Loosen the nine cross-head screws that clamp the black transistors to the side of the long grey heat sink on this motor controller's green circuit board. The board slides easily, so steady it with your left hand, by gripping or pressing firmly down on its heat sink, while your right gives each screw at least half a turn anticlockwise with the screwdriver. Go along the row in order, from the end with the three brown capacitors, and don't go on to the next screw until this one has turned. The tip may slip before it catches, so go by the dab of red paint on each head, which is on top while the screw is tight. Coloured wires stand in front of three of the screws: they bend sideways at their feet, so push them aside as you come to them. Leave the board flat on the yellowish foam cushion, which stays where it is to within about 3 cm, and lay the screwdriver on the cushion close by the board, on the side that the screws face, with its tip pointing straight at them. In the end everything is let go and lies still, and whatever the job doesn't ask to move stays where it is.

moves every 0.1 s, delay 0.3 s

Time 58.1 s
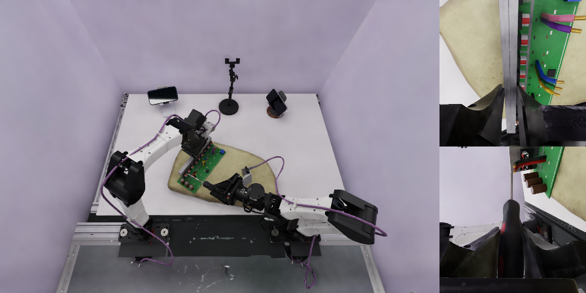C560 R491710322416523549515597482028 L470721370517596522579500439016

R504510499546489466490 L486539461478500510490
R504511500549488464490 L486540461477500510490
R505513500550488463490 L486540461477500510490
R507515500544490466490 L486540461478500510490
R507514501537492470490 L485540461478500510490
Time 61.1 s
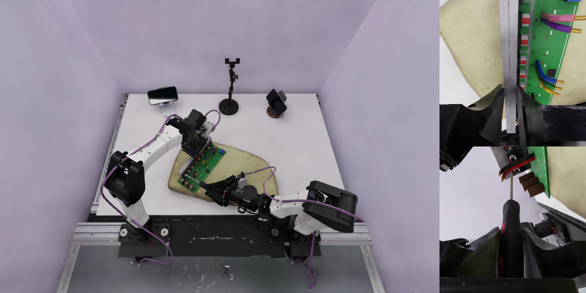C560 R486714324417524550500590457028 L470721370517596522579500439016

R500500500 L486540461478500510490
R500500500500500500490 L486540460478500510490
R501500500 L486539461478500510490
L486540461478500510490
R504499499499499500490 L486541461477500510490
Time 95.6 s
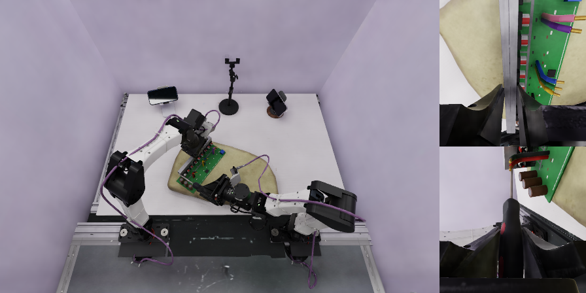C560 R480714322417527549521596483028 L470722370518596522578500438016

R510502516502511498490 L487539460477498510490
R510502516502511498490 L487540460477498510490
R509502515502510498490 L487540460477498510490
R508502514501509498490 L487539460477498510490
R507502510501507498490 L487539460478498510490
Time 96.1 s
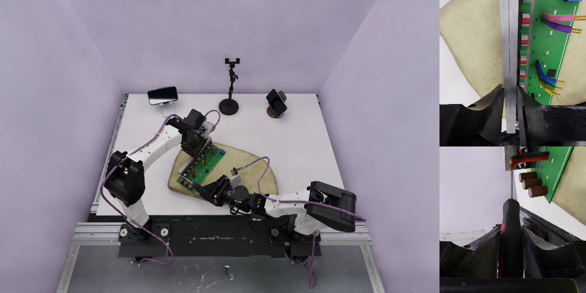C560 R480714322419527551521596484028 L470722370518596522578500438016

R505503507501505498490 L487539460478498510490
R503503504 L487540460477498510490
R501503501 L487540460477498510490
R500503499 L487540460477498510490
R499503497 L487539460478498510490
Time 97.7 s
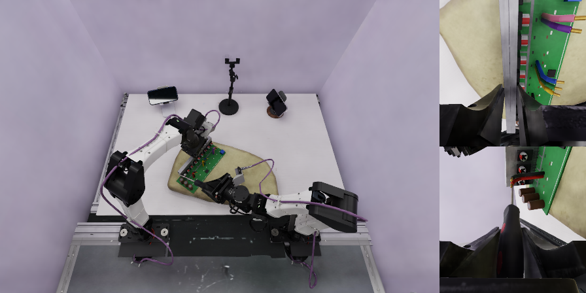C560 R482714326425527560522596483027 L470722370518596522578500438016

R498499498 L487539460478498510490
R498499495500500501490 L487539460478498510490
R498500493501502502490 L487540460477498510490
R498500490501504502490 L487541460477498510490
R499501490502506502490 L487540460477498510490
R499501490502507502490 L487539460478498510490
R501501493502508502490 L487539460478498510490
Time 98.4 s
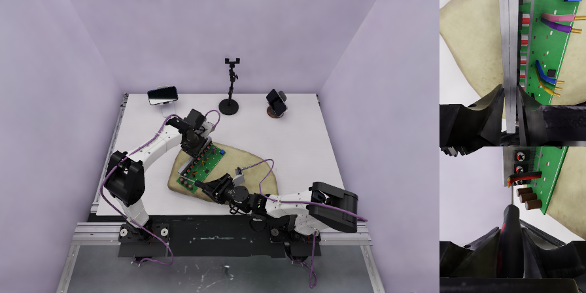C560 R482714325425528560523596484027 L470722370518596522578500438016

R502501497501507502490 L487540460477498510490
R505499498500506503490 L487541460477498511490
R507498498499504503490 L487540460477498510490
R509497495499503503490 L487539460478498510490
R510496493499502503490 L487539460478498510490
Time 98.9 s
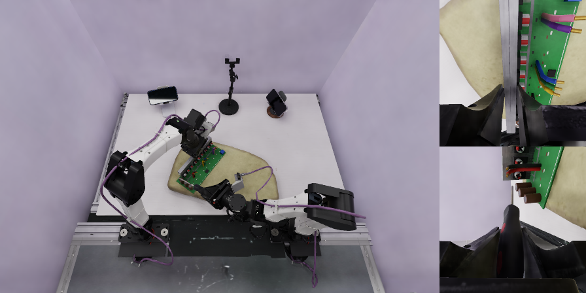C560 R481715322428526565523596486027 L470722370518596522578500438016

R511493492499502503490 L487539460478498510490
R511494492499502503490 L487540460477498510490
R509498494 L487541460477498511490
R510502495 L487541460477498511490
R511502496 L487539460478498510490
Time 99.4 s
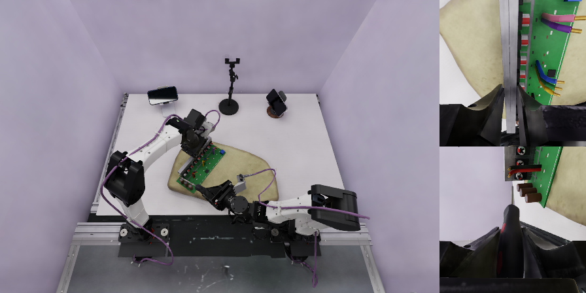C560 R483713320429524566520597486027 L470722370518596522578500438016

R513501495 L487540460477498510490
R513499495 L487539460478498510490
R513500495 L487540460477498510490
R512502495 L487539460478498510490
R512504497 L487540460477498510490
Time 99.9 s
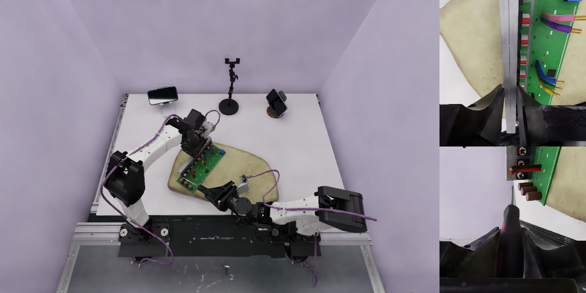C560 R486712319429524566519597486027 L470722370518596522578500438016

R511506500 L487539460478498510490
R510507502 L487540460477498510490
R510508504 L487539460478498510490
R509506505 L487540460477498510490
R508504504 L487539460477499510490
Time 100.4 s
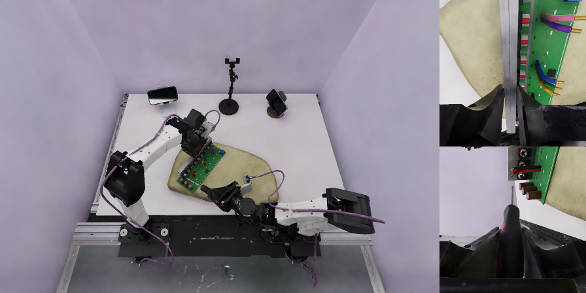C560 R489712319429524566520597486027 L470722370518596522578500438016

R505503502 L487540460477498510490
R502503500 L487539460478498510490
R500504501 L487540460477498510490
R499507502 L487539460478498510490
R499510502 L487540460477498510490
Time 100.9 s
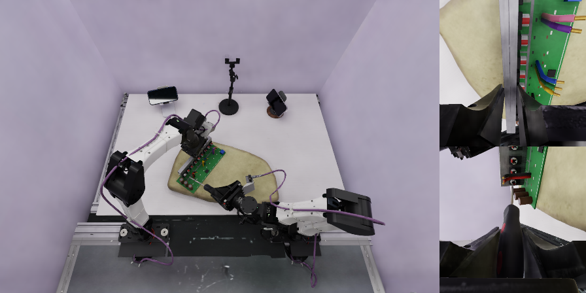C560 R491715321430526567521597484027 L470722370518596522578500438016

R500509501 L487539460478498510490
R498506501 L487540460477499510490
R497505501 L487539460478498510490
R495505501 L487540460477498510490
R495505501 L487539460478499510490
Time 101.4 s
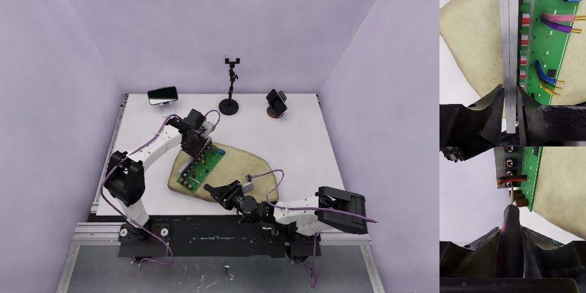C560 R491718323430526567521596484027 L470722370518596522578500438016

R496501500 L487540460477498510490
R498498500 L487539460477498510490
R499495499501499503490 L487540460477498510490
R499496499 L487539460478498510490
R499498499 L487539460478498510490
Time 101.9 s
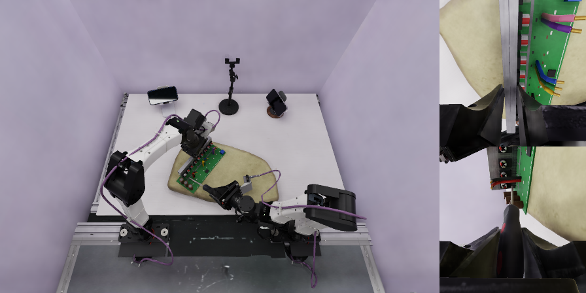C560 R489721323430527566522596484027 L470722370518596522578500438016

L487539460477499510490
L487541460477498511490
L487540460477498510490
R502501500 L487540460477498510490
R502502500 L487539460477498510490
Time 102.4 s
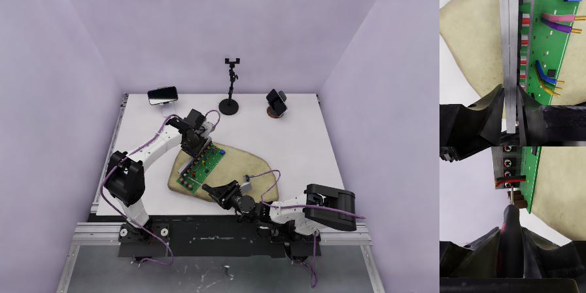C560 R489719323429525566519597485027 L470722370518596522578500438016

R501502500 L487539460478499510490
L487540460477499510490
L487540460477498510490
L487540460477498510490
R499501497 L487539460477498510490
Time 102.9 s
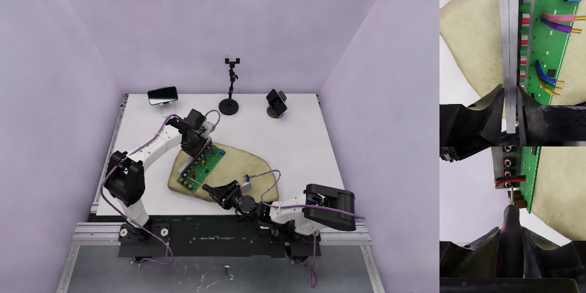C560 R489720323429525566519597485027 L470722370518596522578500438016

R499502494500501499490 L487539460477499510490
R497502492 L487539460478498510490
R496502492 L486540459477498510490
R497502495 L486540459477498510490
R498501499499501500490 L487540460477499510490
R499499501498499501490 L487540460477499510490
R499499500498497501490 L487539460478498510490
R498499499498494502490 L487539460478498510490
R499499499498494502490 L487539460478499510490
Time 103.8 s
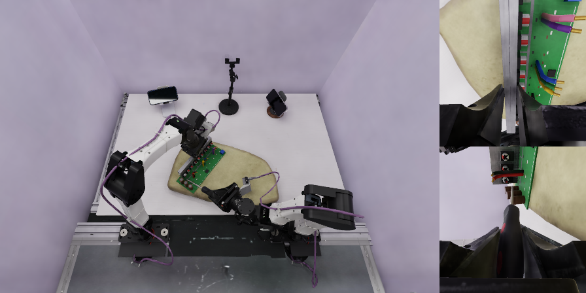C560 R489721321429525565521597486027 L470722370518596522578500438016

R499498498498493502490 L487541460477499511490
R498498496499495501490 L487541460477498511490
R497497496499496501490 L487540460477498510490
R498496497500497501490 L487539460477498510490
R498496497 L487539460477499510490
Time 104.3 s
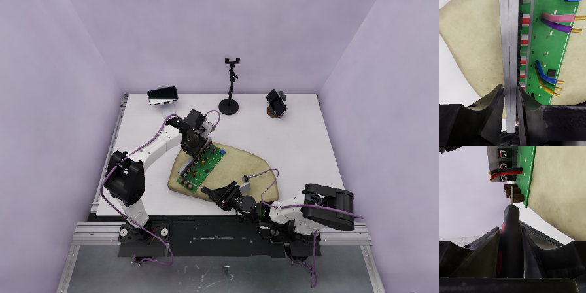C560 R489721321425526561521596484027 L470722370518596522578500438016

R498496497 L487539460478499510490
R498496497 L486540459477498510490
R498496497 L487540459477498510490
R498496497 L487540460477499510490
R498497497 L487540460477499510490
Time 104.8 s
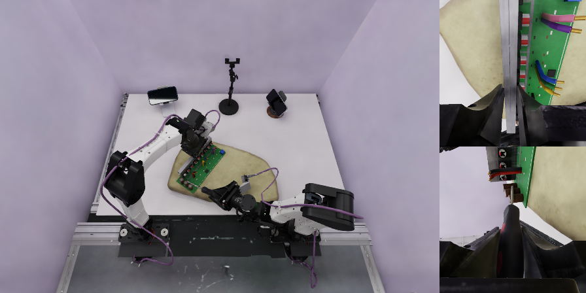C560 R489721321425526561521596484027 L470722370518596522578500438016

R498497498 L487539460478498510490
R499497499 L487539460478499510490
R499497499 L487539460478499510490
R499497499 L487540460477499510490
R499498499 L487540460477498510490
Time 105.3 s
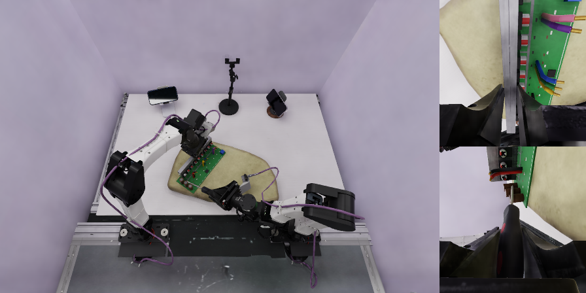C560 R489721321425526560522596485027 L470722370518596522578500438016

R499498499 L487540460477498510490
R499498499 L487539460478499510490
R499498499 L487539460478499510490
R499498499 L487539460478499510490
R499498499 L487540460477498510490
R499498499 L487541460477498511490
R499498499 L487540460477499511490
R499498499 L487539460478499510490
R499498500 L486540460477498510490
R499498500 L486540459477498510490
R499498500 L487540460477499510490
R498498498 L487539460478499510490
R497498497 L487539460478498510490
R496498496 L487539460478498510490
R496498495 L487540460477498510490
R496498495 L487541460477499511490
R497498497 L487540460477499510490
R497499500 L487539460478499510490
R498499501 L487539460478499510490
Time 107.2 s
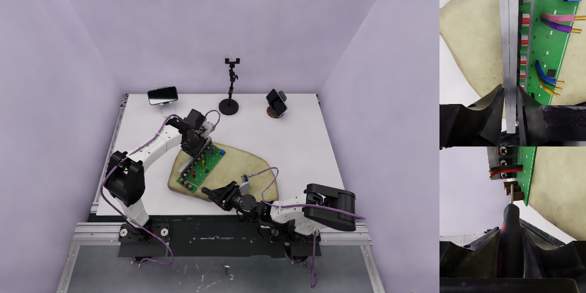C560 R489721320424526559521596485028 L470722370518596522578500438016

R498499501 L487539460478498510490
R498499501 L487540460477498510490
R499499502 L487540460477498511490
R499500503 L487540460477499511490
R499500503 L487539460478499510490
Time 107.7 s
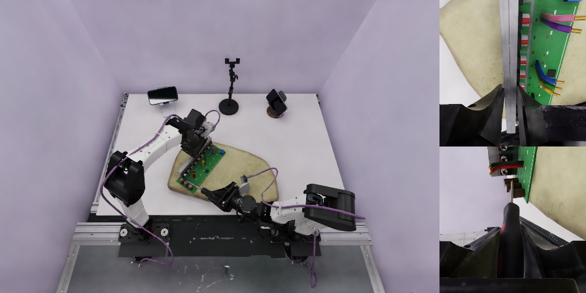C560 R488721319423526559521597485027 L470722370518596522578500438016

R499501503 L486540459477498511490
R501503503 L486540459477499510490
R502504503 L487540460477499510490
R502506502 L487539460478499510490
R502505502 L487539460478499510490
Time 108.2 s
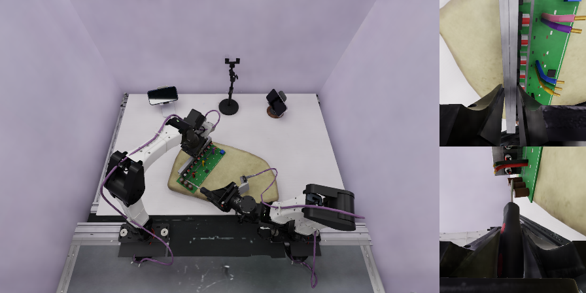C560 R487719319423524559519597485027 L470722370518596522578500438016

R502505502 L487539460478499510490
R502505501 L487540460477499510490
R502505501 L487541460477499511490
R502505501 L487540460477498510490
R502505501 L487539460478498510490
R502505501 L487539460478499510490
R502504501 L487539460478499510490
R502503501 L487540460477499511490
R501502501 L487540460477499511490
L487540460477498510490
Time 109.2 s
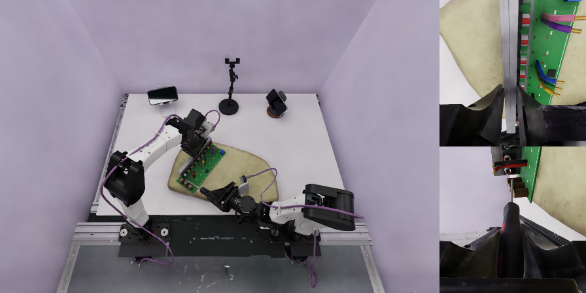C560 R487720319423525559520597485027 L470722370518596522578500438016

L486540459477498510490
L486540459477499511490
L487539460478499510490
R503498502501500499490 L487539460478499510490
R505496502503499498490 L487539460478498510490
R507494502504499497490 L487540460477499510490
R508490502506498497490 L487541460477499511490
R509489502506497497490 L487540460477499510490
R509492502506497495490 L487539460478499510490
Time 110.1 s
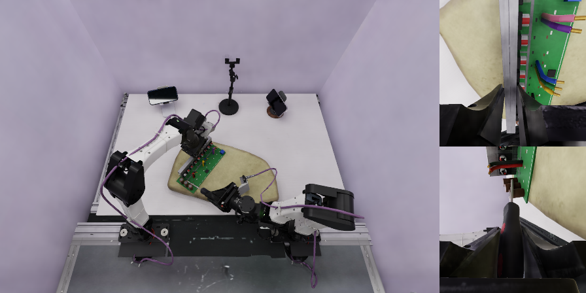C560 R488721320424527559523596485027 L470722370518596522578500438016

R510496501506496494490 L487540460477499510490
R507499499504497495490 L487539460478498510490
R505501498520492484490 L487540460477499510490
R503503498535487473490 L487539460478499510490
R502501498550483464490 L487540460477499510490
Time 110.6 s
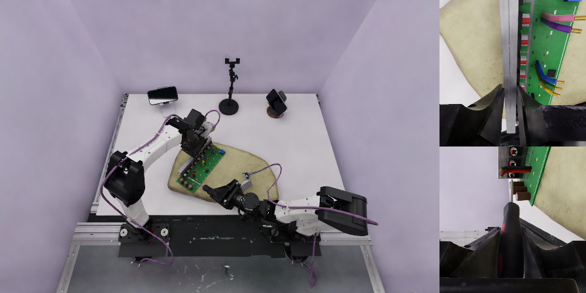C560 R491716321424525559525596492027 L470722370518596522578500438016

R500496499557480461490 L487539460478499510490
R499492500551482467490 L487540460477499510490
R500491501542485473490 L487539460478498510490
R500490499509496496490 L487540460477499510490
R499490498480505517490 L487539460478499510490
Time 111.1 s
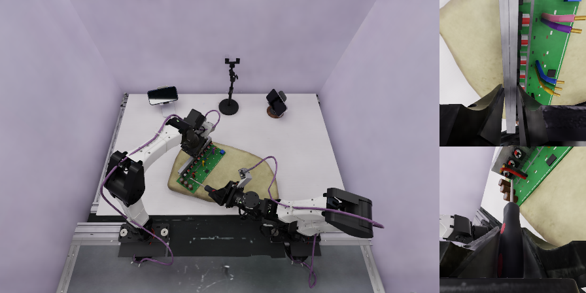C560 R493719322424526559556573540027 L470722370518596522578500438016

R498490497457512534490 L487540460477499510490
R498491497444516543490 L487539460478499510490
R500494498437519547490 L487540460477499510490
R499495498434520549490 L487540460478499510490
R498494500444517542490 L487540460477499510490
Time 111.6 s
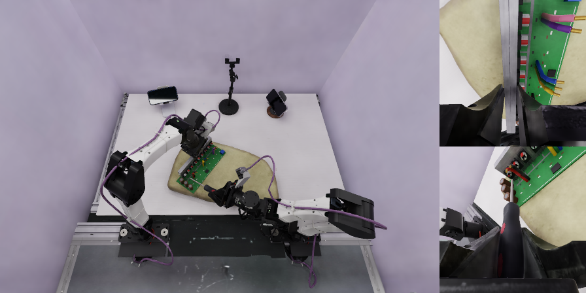C560 R492718322423526559549583527027 L470722370518596522578500438016

R497492502455514535490 L487539460478499510490
R497491504472509524490 L487540460477499510490
R497493504483506516490 L487539460478499510490
R496495504491503509490 L487540460477499511490
R495495503496501507490 L487539460478499510490
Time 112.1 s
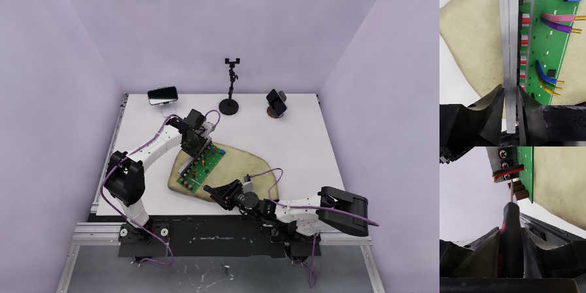C560 R490717322424529558508593464027 L470722370518596522578500438016

R494493504498500505490 L487540460477499510490
R493492504499500505490 L486540460477498510490
R492489505500500506490 L487540460477499510490
R491489505500500506490 L487539460478499510490
R491489505500499506490 L487539460478499510490
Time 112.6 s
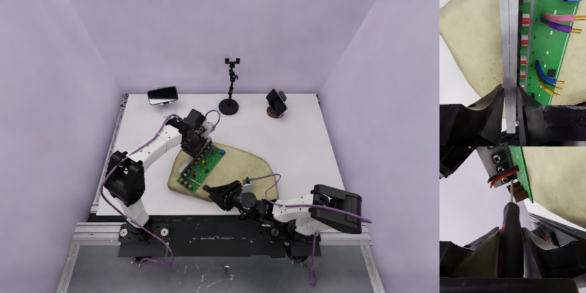C560 R490719323425531558504590457027 L470722370518596522578500438016

R490488505500499506490 L487539460478498510490
R490487505500499506490 L487540460477499510490
R490488504500499505490 L487540460477499511490
R491489505500500505490 L487540460477499511490
R491490505501500505490 L487539460478499510490
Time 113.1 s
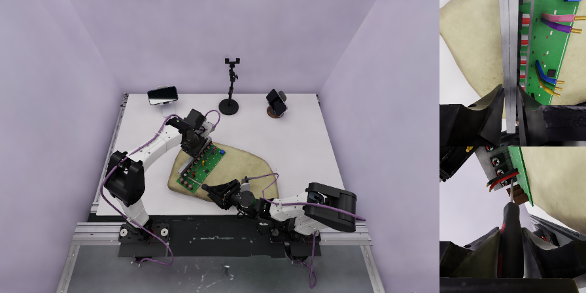C560 R488719324425531558504590457027 L470722370518596522578500438016

R490491505501500505490 L486540459477498511490
R490491506501500505490 L486540459477499510490
R492488505501500505490 L487540460477499510490
R494486504501499506490 L487539460478499510490
R495486503501499505490 L487539460478498510490
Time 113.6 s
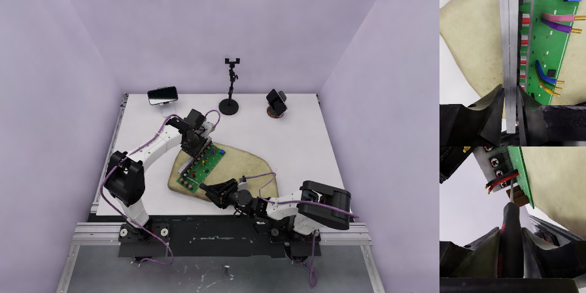C560 R486721325425532558504590456027 L470722370518596522578500438016

R500500500500500500490 L487539460478498510490
L487540460477499510490
R501500499 L487541460477499511490
L487540460477499510490
R503501499501499502490 L487539460478498510490
R506502498502499503490 L487539460478498510490
R508504497503499505490 L487539460478499510490
R507502497503498504490 L487540460477499510490
R506495496503498504490 L487540460477499511490
R500500500500500500490 L487540460477498511490
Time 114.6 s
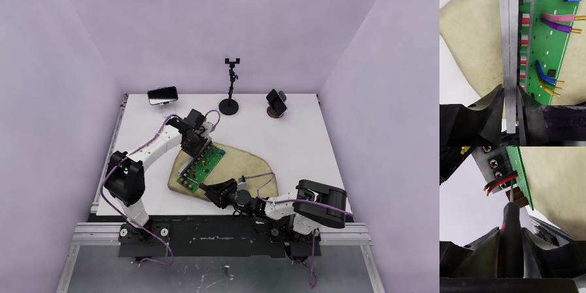C560 R486722325425531558504590457027 L470722370518596522578500438016

R500500500 L487539460478498510490
L486540459477499511490
L486540459477499510490
L487540460477499510490
R503500499501500501490 L487539460478499510490
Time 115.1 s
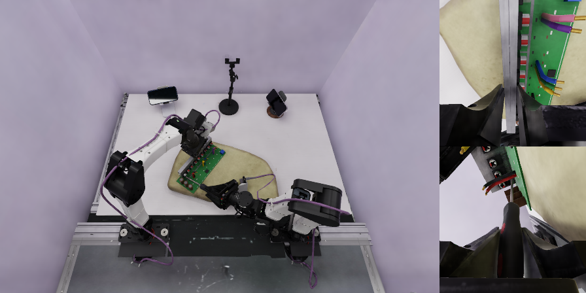C560 R486722325424529558502591458027 L470722370518596522578500438016

R506500498501499502490 L487539460478498510490
R506500498501499503490 L487539460478498510490
R507498496502498502490 L487540460477498511490
R506496496503498501490 L487541460477498511490
R507494495504498501490 L487540460477499510490
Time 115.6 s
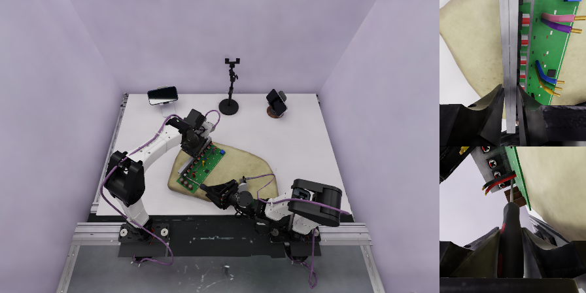C560 R487722325424528558502591458027 L470722370518596522578500438016

R507493496504498501490 L486540459477498510490
R507490495507497500490 L487540460478499510490
R506488495509496499490 L487539460478499510490
R507488494510496498490 L487540460478499510490
R508491494510496497490 L487540460477499510490
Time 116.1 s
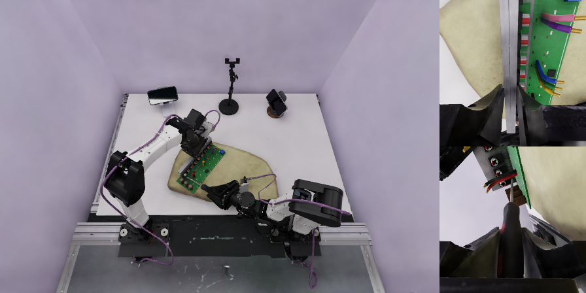C560 R488721324423527558502592461027 L470722370518596522578500438016

R507492494509496496490 L487540460477498511490
R507493494508496495490 L487540460477498511490
R507494494507497495490 L487539460478499510490
R506494494507497495490 L486540459477499511490
R505496494506497495490 L486540459477498511490
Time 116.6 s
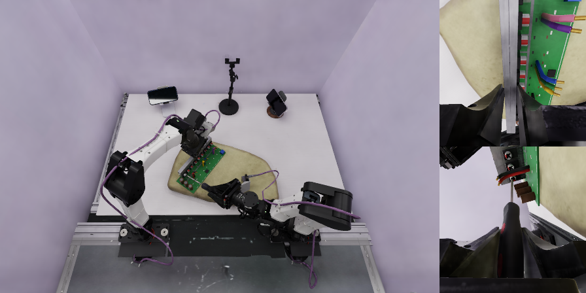C560 R489717323422522558505596471027 L470722370518596522578500438016

R505496495506497495490 L487540460478499510490
R505494495506498495490 L486540460477499510490
R504492495506498496490 L487539460478498510490
R503491495506498496490 L487540460477498510490
R501492496505498497490 L487539460478499510490
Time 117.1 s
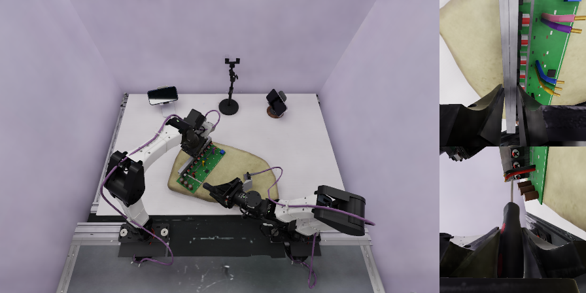C560 R491714322422522558510597477027 L470722370518596522578500438016

R500494497518495488490 L487540460477499510490
R498495498532492480490 L487539460478499510490
R498494498543488473490 L487540460477498510490
R498494499549487470490 L487539460478499510490
R498494499552486468490 L487540460477499511490
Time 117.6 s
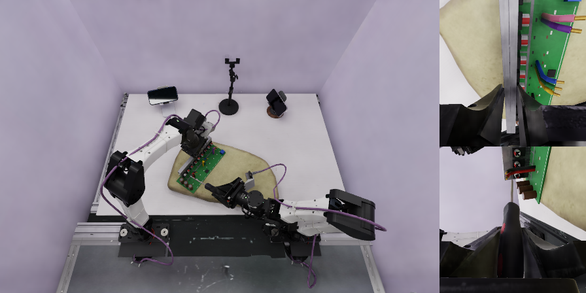C560 R493714322422524558522597489027 L470722370518596522578500438016

R498495499554485467490 L487539460478498510490
R498494499547487471490 L487540460477498510490
R498492500540490477490 L486540460477499510490
R498490500508498499490 L487540460477499510490
R498490501479506518490 L487539460478499510490
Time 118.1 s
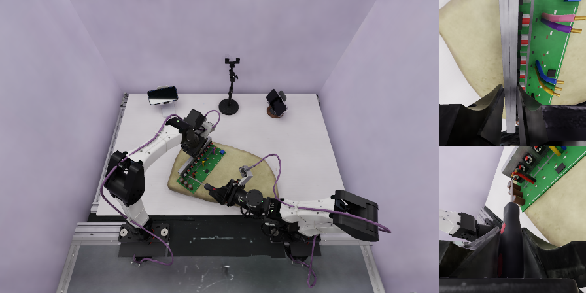C560 R493716322421522557552573544027 L470722370518596522578500438016

R498490501456512534490 L487539460478498510490
R498490500443515543490 L487539460478499510490
R499493499436517547490 L487540460477498510490
R500496499432517549490 L487540460477499511490
R499494501443515542490 L487540460477499511490
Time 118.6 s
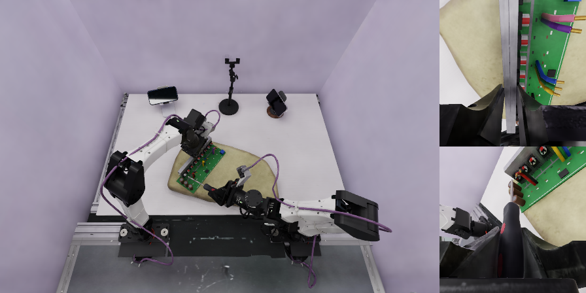C560 R492714322421521557545584530027 L470722370518596522578500438016

R498492504454512534490 L487539460478499510490
R498491506472508523490 L486540459477499511490
R497492506484505516490 L486540459477499511490
R496494505492503510490 L487539460478499510490
R495494505496501507490 L486540460477499510490
